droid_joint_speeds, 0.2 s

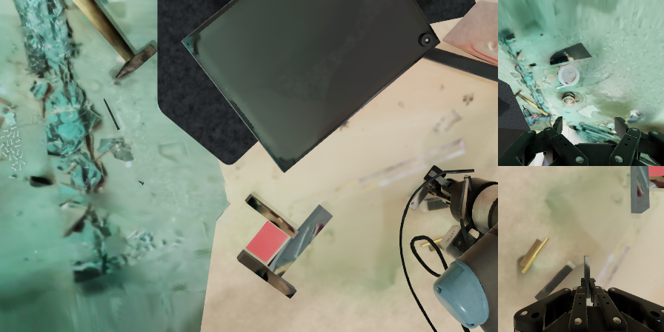R joints 41 -74 116 -128 -92 -12, 415 -591 42, -7 3 -100, 59 80 -1, 9. L joints 71 -126 112 -103 -82 -16, 373 361 414, 47 0 -88, 1 100 0, 88. Camera 672 -80 974, -23 -20 -95, 5 -98 19

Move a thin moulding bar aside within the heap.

[0.01, 0.04, 0.08, -0.17, 0.01, 0.08, 1.00, 0.00, 0.00, 0.00, 0.00, 0.00, 0.00, 0.00]
